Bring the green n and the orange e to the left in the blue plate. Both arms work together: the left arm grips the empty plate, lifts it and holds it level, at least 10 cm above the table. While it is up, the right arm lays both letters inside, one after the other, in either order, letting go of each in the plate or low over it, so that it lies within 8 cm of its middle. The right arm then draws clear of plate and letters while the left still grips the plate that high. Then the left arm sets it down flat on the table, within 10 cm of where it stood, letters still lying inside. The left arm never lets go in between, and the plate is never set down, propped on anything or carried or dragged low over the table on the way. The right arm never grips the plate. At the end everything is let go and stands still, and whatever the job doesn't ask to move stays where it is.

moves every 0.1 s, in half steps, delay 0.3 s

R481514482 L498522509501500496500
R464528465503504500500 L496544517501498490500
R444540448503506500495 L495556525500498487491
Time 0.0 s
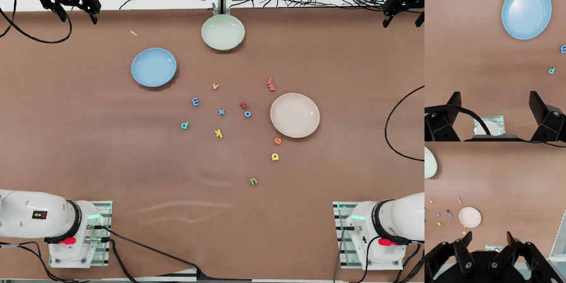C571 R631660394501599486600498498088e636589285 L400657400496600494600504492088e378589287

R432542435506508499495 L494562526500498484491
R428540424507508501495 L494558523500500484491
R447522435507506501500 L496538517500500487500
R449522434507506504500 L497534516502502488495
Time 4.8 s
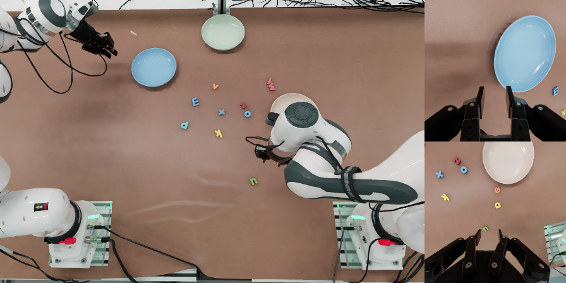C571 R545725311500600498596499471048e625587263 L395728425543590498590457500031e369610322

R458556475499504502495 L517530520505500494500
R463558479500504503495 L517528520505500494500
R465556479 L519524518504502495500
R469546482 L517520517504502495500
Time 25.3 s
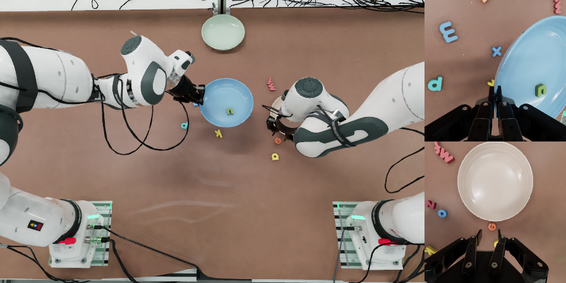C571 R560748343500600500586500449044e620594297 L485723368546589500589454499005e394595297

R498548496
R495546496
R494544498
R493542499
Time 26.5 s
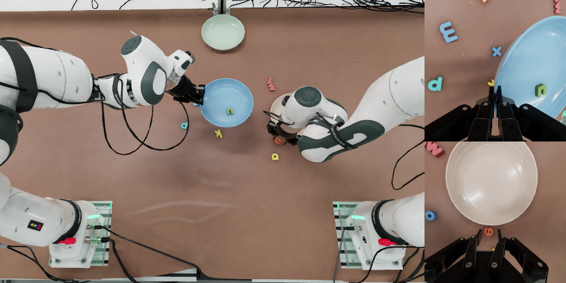C571 R562756342500600501586500449044e618598302 L485723368546589500589454499005e394595297

R495516503
R496510502
hold
hold
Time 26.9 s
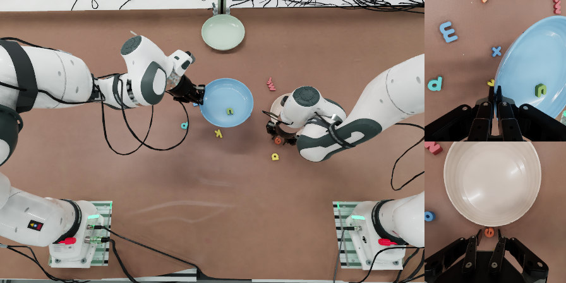C571 R561758343500600500586500448044e617599304 L485723368546589500589454499005e394595297

R503494500
R503492500
R504494498
R504494498
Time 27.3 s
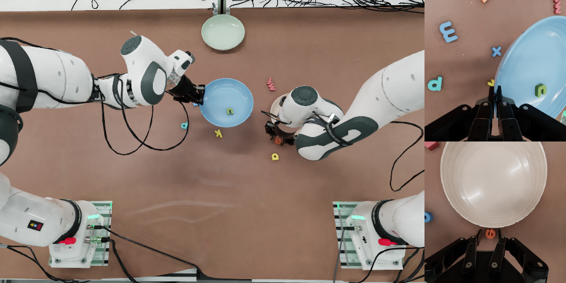C571 R561759343500600499586500448044e617600306 L485723368546589500589454499005e394595297

R504494498
R504494498
R504494498
R504494498
R506494499501500498460
R506494499501500498460
R506494499501500498460
R504496498501500498475
R504498498500500500475
R504500498500500500475
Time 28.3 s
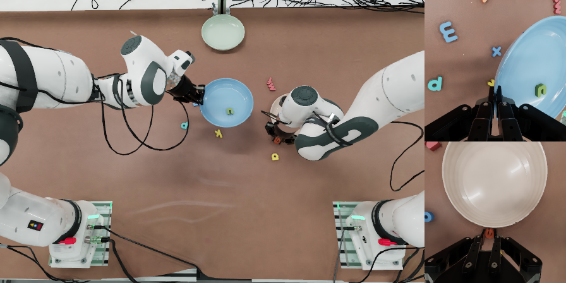C571 R560759343500600500586500448025e617600306 L485723368546589500589454499005e394595297

hold
hold
hold
hold
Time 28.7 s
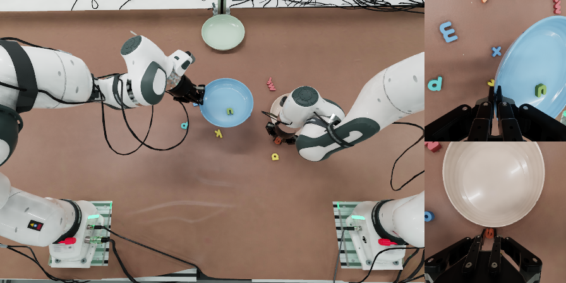C571 R561759343500600500586500449025e617599305 L485723368546589500589454499005e394595297

R499472502
R499444502
R498402499500498500490
R504370495498494499490
R509348495498492499490
R515338494500490497490
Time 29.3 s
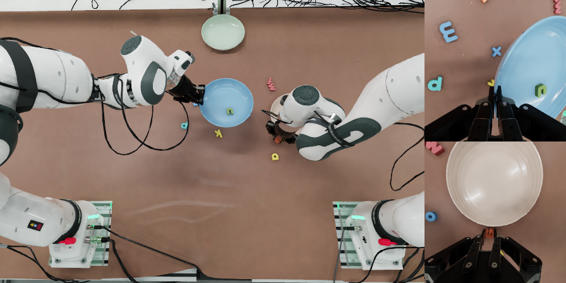C571 R560756343499600500585501448025e618598302 L485723368546589500589454499005e394595297

R506340499501488498490
R492344504501488498490
R455368522499488502490
R421388538495486503490
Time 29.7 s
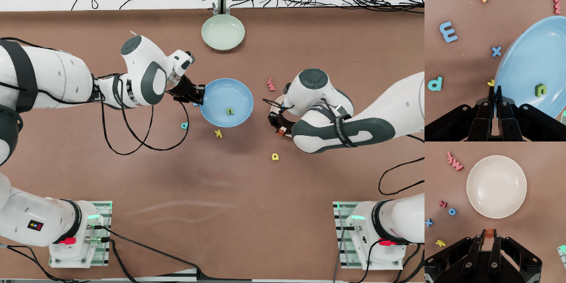C571 R560735344500600500587500450025e622590285 L485723368546589500589454499005e394595297

R398430548492488506490
R388466553489488507490
R390494557489488504490
R389514558487490503490
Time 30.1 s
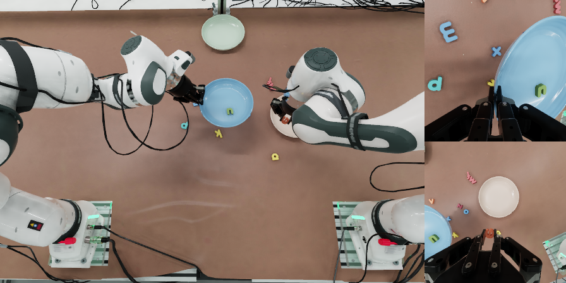C571 R557714348502600505588500453025e624587270 L485723368546589500589454499005e394595297

R383522559485492503490
R380524559485494503490
R382522560486494504490
R383520562487494503490
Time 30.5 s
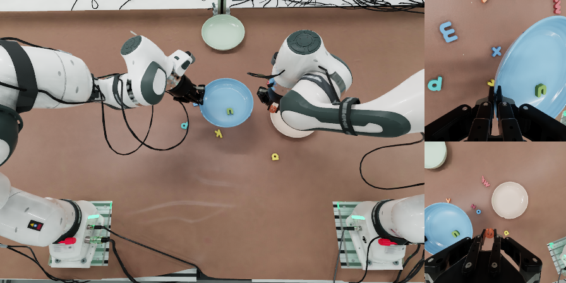C571 R546709355502600506591501458025e622589278 L485723368546589500589454499005e394595297

R388518563487494503490
R391526562489496501490
R392534564490496502490
R404540558490496502490
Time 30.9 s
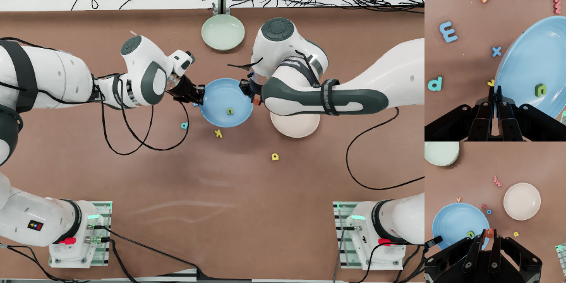C571 R532709363501600504592501461025e618594293 L485723368546589500589454499005e394595297

R425556547489498501490
R444566536490498499490
R458568528492500501490
R468562520492500501490
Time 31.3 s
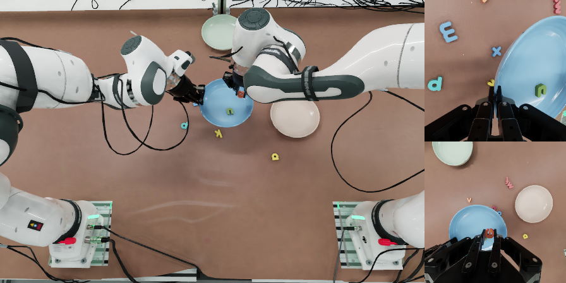C571 R519711370500600504593501464025e612601304 L485723368546589500589454499005e394595297

R474554515493500502490
R476548514
R478544513
R480544512
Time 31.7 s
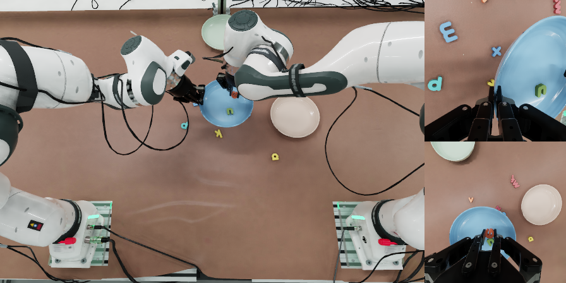C571 R516717373501600502594500465025e608606310 L485723368546589500589454499005e394595297

R480544512
R481546510
R481544510
R482538509
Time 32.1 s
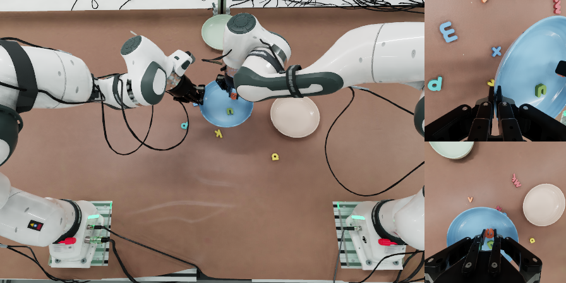C571 R515720373501600502594500465025e608608312 L485723368546589500589454499005e394595297

R482534509
R482530509
R482528509
R482526509
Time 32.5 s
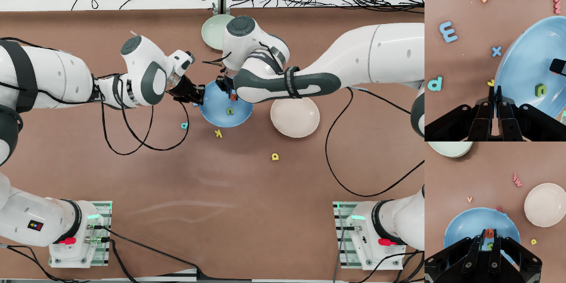C571 R515723373501600502594500465025e607609313 L485723368546589500589454499005e394595297

R482526509
R484526507
R486520507
R491512505
R495502503
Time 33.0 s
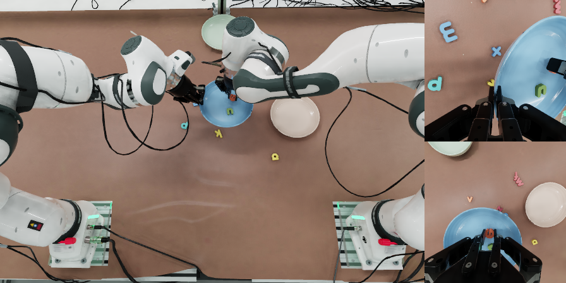C571 R514724374500600501594500465025e607610314 L485723368546589500589454499005e394595297

R500496500
R503494497 L503498500
R504494495 L503498500
R505494497
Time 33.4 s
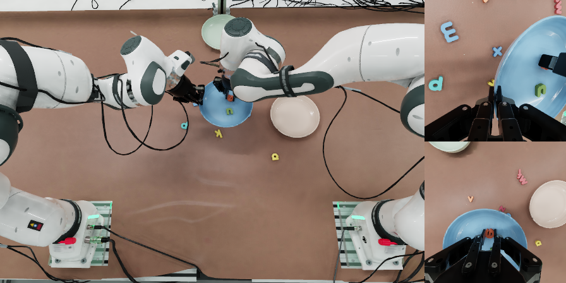C571 R512727375499600500593501464025e606612316 L485723368546589500589454499005e394595297

R505494497
R507494498
R507494498
R507494498
R507496498
R507496498500500497514
R507496498500500497514
R505496497500500497514
R503496500501500498507
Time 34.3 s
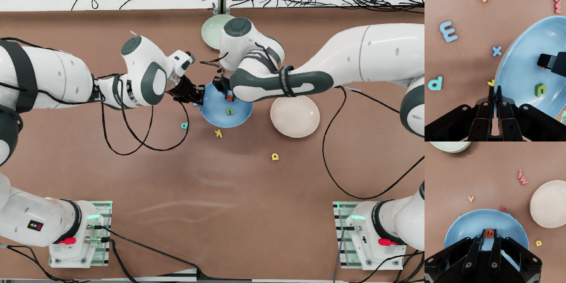C571 R512727375499600500593501464025e605613316 L485723367546589499589454499005e394595297

R501498498
hold
hold
hold
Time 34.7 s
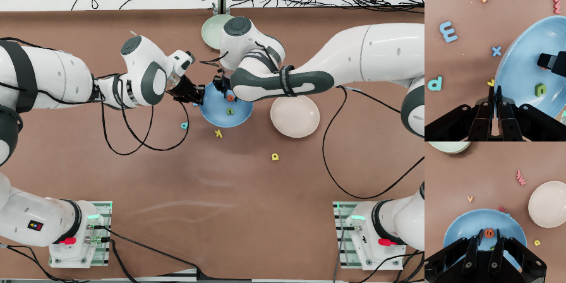C571 R513726375500600500594500465039e605612316 L485723367546589500589454499005e394595297

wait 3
R503476500
R500450500
R503420500
R501400498
R497396495
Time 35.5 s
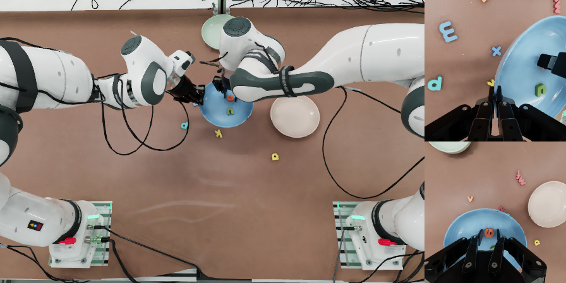C571 R513725375501600500593499464039e606611315 L485723367546589500589454499005e394595297

R512402489493500505500
R529412487492500506500
R540426489492498506500
R561444489492496506500 L484500513
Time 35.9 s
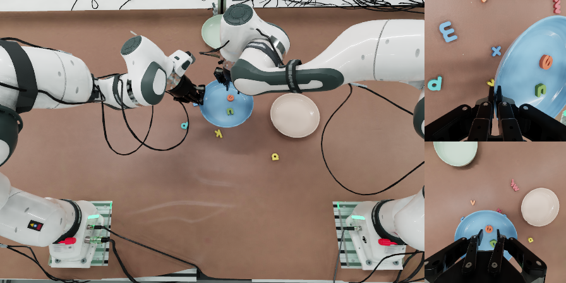C571 R515712376503600503593499464039e608607311 L485723367546589500589454499005e394595297

R578460484492496506500 L468500526
R586472481492496506500 L458500535
R589476481492496506500 L442500545
R584478481494494508500 L431500552
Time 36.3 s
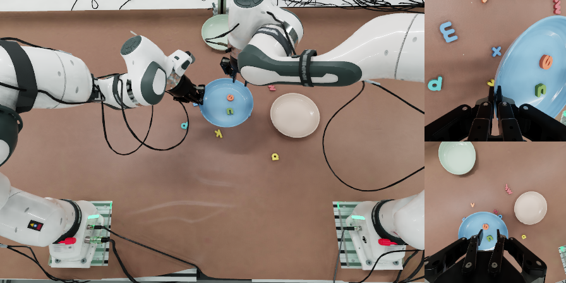C571 R521701376503600503593499462039e612601305 L485723368546589500589454499005e394595297

R579478483495494509500 L424498557
R551484485495494509500 L443498541
R539486488498496509500 L444498539
R526488491498496509500 L443500541
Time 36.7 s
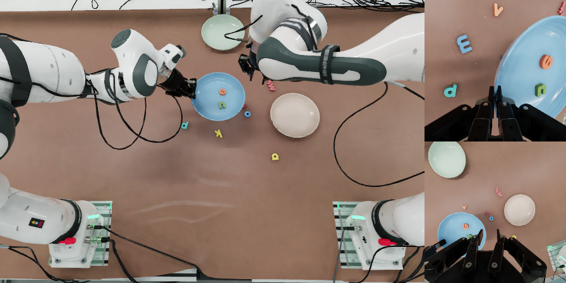C571 R535698376504600501593497462039e618596298 L476723375546589500589454499005e391595298

R525490492497496510500 L433500549
R515492494497496510500 L444500539
R507492498498496512500 L441502542
R496494499498494512500 L439504545
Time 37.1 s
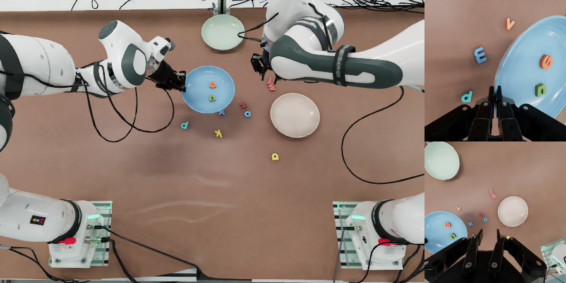C571 R544696374505600501592496462039e621593293 L468722382546589501589454499005e389595300

R490496497498494512500 L430506553
R488496498498494512500 L444510542
R487496500497496510500 L440512547
R492496501498496509500 L438516550497504503495
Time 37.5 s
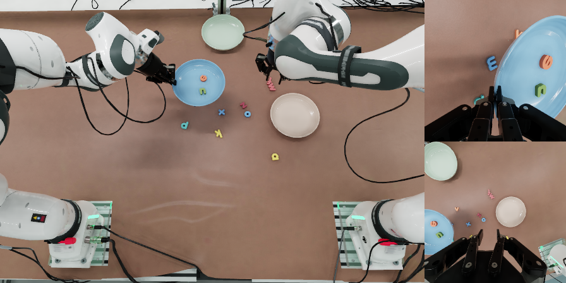C571 R547695374505600501593496462039e622592290 L459721389547588501588453500005e386595301

R494496501498498506500 L428516558497506503495
R496498499 L442518545497506503495
R497498497 L436518548498506506495
R497500497 L435518550498504506495
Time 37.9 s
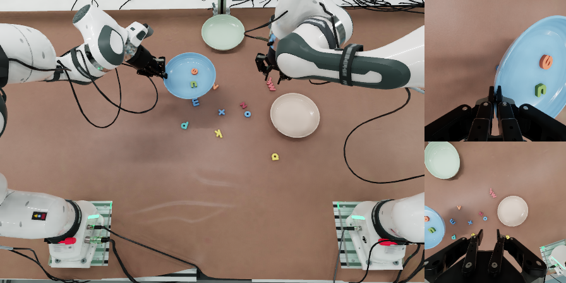C571 R546695374501600500593499464039e622592290 L450720395548588501588452500005e384596303

L427518556498504506495
L442518545498504506495
L435518547496506505495
L432520550496506505495
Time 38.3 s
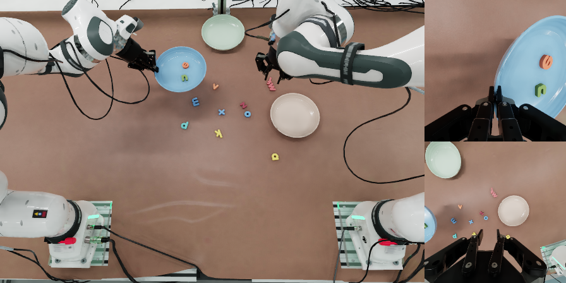C571 R545695374500600499593500464039e622591290 L441720402548588501588452500005e381598306

L423518558498506506495
L437520547498506506495
L435520547498506506495
L433520549496506505495
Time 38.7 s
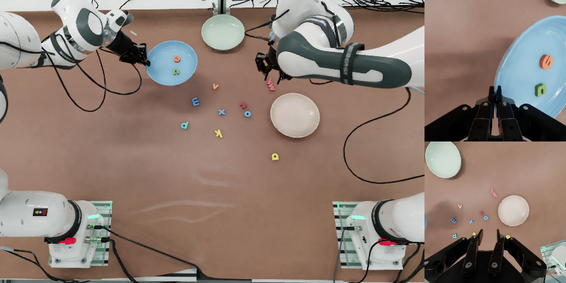C571 R545695374500600499593500464039e622591290 L432720409548587501587452500005e379599310

L423520555496504505495
L437520544498504506495
L433530546498504506495
L432540547496506507495
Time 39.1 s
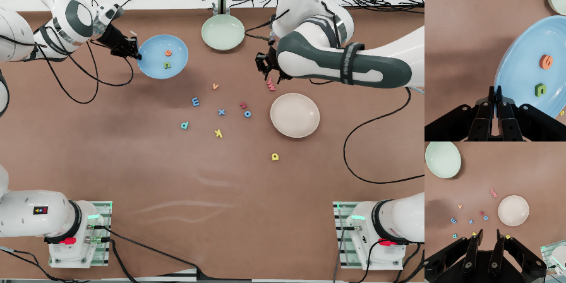C571 R545695374500600499593500464039e622591290 L424720417549587502587451500005e376602313

L426544551495506506495
L440570541495506506495
L457594529496506505495
L474614515496506507495
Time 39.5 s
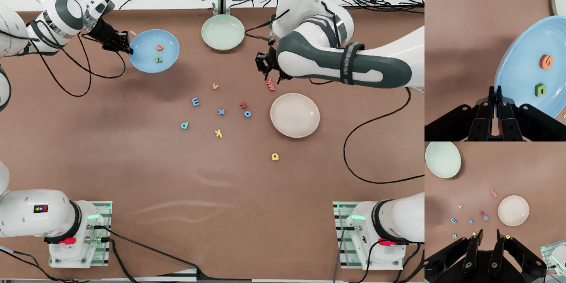C571 R545695374500600499593500464039e622591290 L415721423549587502587451500005e374605318

L485594508496504507495
L489594507499504507495
L492586506499504507495
L493584505501504506495
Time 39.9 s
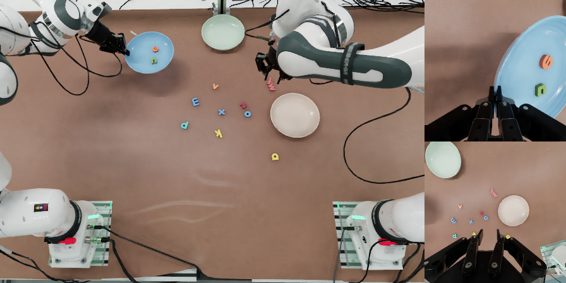C571 R545695374500600499593500464039e622591290 L409731427549587500587451500005e371611324

L496576505501504506495
L496570505501504506495
L498560506
L498552506
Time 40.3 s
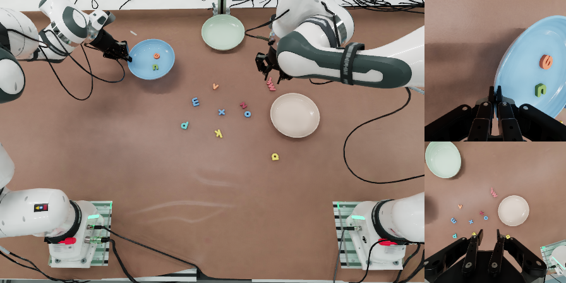C571 R545695374500600499593500464039e622591290 L408741427548588500588452500005e371616328

L496546505
L497542503
L497542503
L497542503
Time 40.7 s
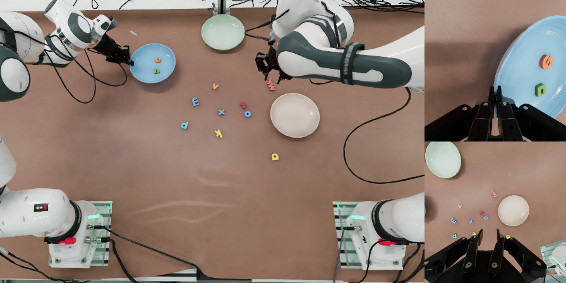C571 R545695374500600499593500464039e622591290 L408747428548588500588452500005e371619331

L499542502
L499538502
L499532502
L499526502
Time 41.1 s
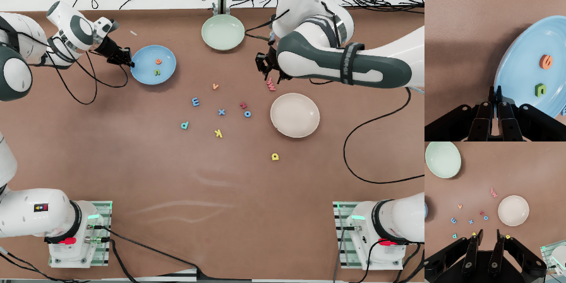C571 R545695374500600499593500464039e622591290 L408750428548588500588452500005e371621332

L497522503
L499522502
L497520500
L497516500
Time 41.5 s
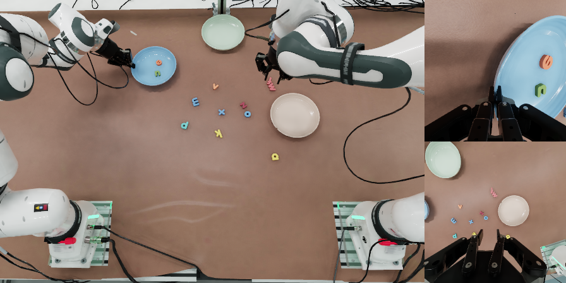C571 R545695374500600499593500464039e622591290 L408752428548588500588452500005e371622333

L496510499
L494504501
L493500499
L493500499
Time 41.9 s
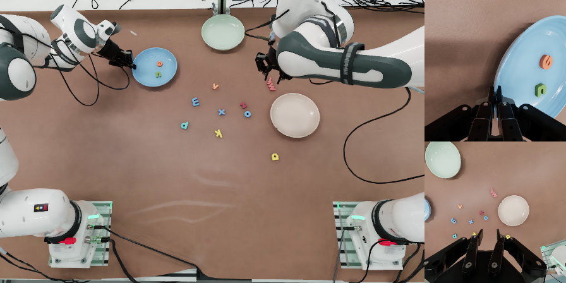C571 R545695374500600499593500464039e622591290 L409755428547588500588453499005e371624334

L494500498
L497500497
hold
hold
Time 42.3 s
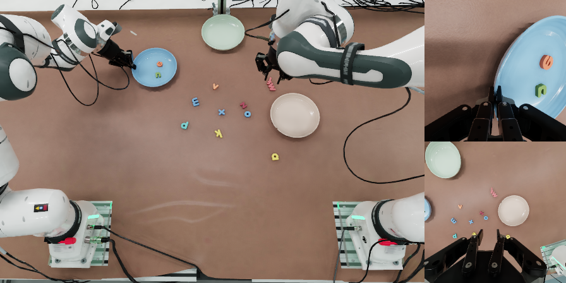C571 R545695374500600499593500464039e622591290 L408755428547588500588453498005e371624334

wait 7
L500500497500500500523
L500498497500500500523
L500498497500500500523
L503498497498500499512
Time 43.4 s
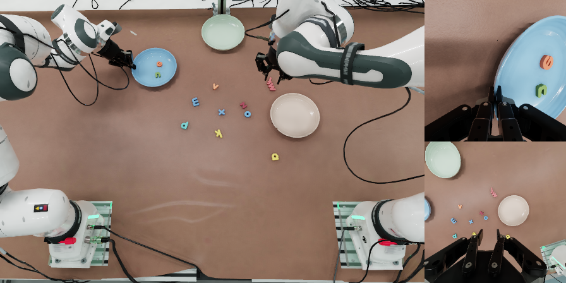C571 R545695374500600499593500464039e622591290 L408755428546589500589454498005e371624334

L505498497
L505498497
L504498498
L503498500
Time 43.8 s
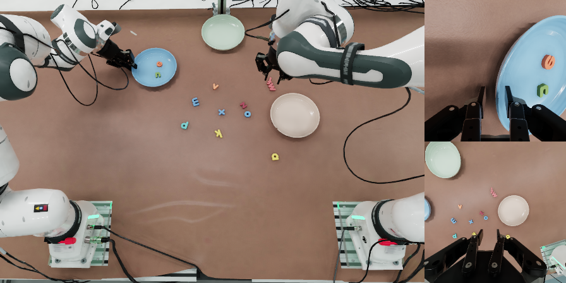C571 R545695374500600499593500464039e622591290 L407755428546589499589454498028e371624334

L503498500
L503498500
L503498500
L492476501
L480454502
L469430503
L459412499
L460396498
L464388493
